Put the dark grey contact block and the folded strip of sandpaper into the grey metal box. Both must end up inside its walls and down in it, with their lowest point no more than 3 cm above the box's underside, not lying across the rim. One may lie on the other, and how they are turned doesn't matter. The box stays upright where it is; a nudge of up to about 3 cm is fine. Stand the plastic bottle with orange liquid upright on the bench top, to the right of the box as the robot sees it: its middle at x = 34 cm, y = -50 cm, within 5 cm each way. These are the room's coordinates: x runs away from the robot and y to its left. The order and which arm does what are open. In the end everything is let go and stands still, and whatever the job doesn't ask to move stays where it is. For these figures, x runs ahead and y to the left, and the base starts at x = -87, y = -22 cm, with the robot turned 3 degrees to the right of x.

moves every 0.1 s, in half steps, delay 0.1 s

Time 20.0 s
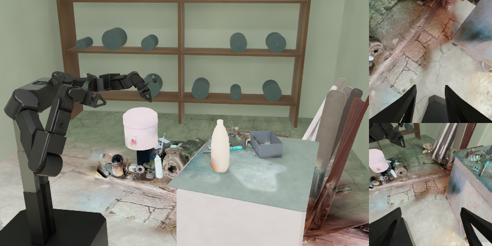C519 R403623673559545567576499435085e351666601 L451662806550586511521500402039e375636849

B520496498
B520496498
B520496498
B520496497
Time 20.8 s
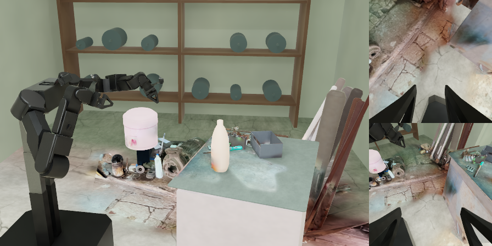C519 R412623668559545567575499434085e359666597 L461662801550586510520500402039e386636845

B520496498
B520496497
B520496497
B520496497
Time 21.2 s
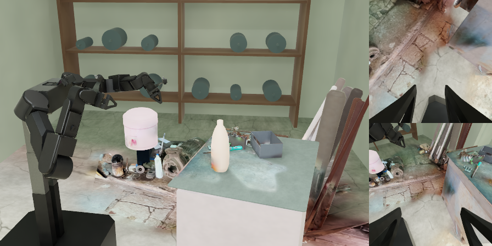C519 R416623666560545567575499433085e363666595 L467662799550586510520500402039e391636843

B520496497
B520496498
B520496498
B520496498
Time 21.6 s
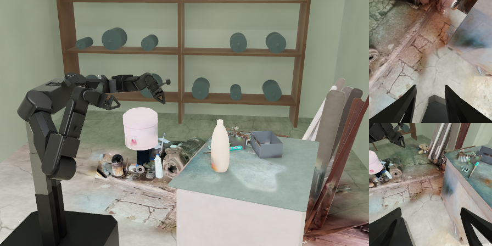C519 R421623664560545566574499433085e367666593 L472662796550586510519500402039e396636841

B520496497
B520497497
B520497497
B521497497
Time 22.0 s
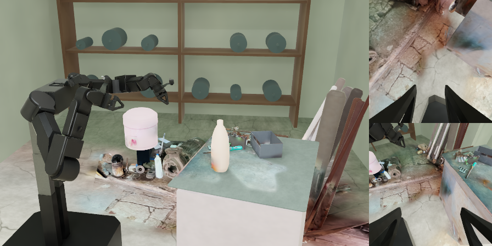C519 R425623662560545566574499433085e371666591 L477662794550586509519500402039e402636839

B521496498
B521496498
B521496498
B520496497
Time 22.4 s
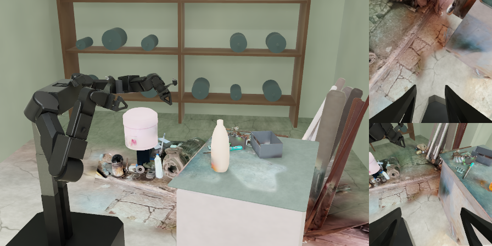C519 R430623660561545566574499432085e375666590 L482662791550586509518500402039e407636837

B520496497
B520496497
B520496497
B520496497
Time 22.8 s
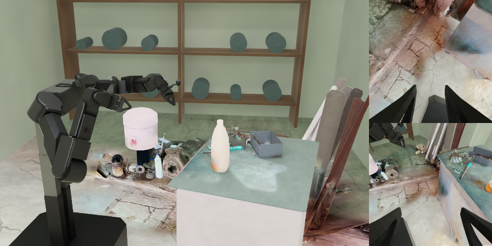C519 R434623658561545565573499432085e379666588 L487662789550586509518500402039e412636835

B520497498
B520497498
B520497498
B520496497
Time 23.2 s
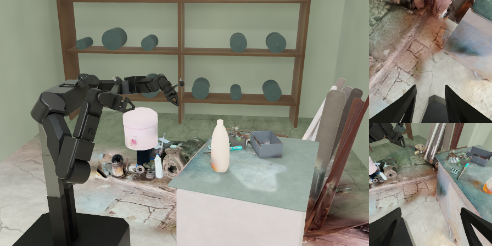C519 R438623655561545565573499432085e383666586 L492662786550586509517500402039e418636832

B520496497
B520496497
B521496497
B521496497
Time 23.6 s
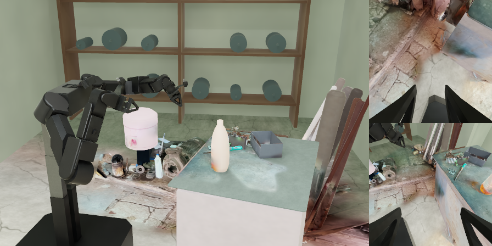C519 R442623653562545565573499431085e387666584 L496662784550586508517500401039e422636831

B521496498
B520496498
B520496498
B520497497
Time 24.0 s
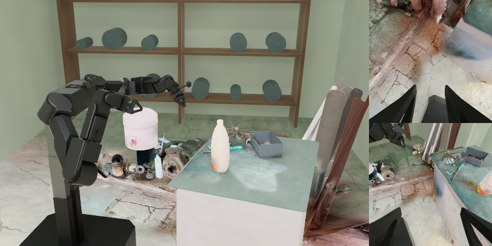C519 R447623651562545564572499431085e391666582 L502662781550586508516500401039e428636828

B520497497
B520497497
B520496497
B520496497
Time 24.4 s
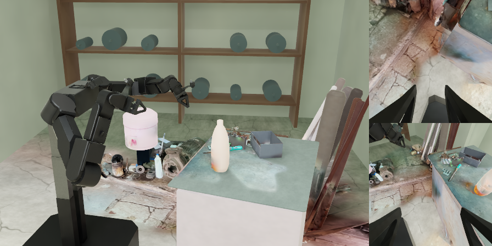C519 R452623649562545564572499430085e395666580 L507662779550586508516500401039e433636826

B520496498
B520496498
B521496498
B521496497
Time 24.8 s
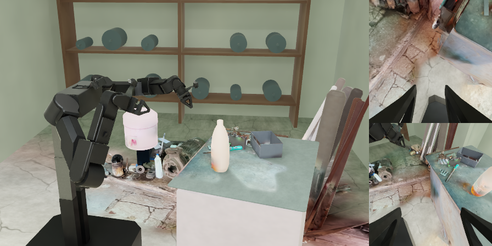C519 R456623646563545564572499430085e399666578 L512662776550586508515500401039e439636824

B521496497
B521496497
B520497497
B520497497
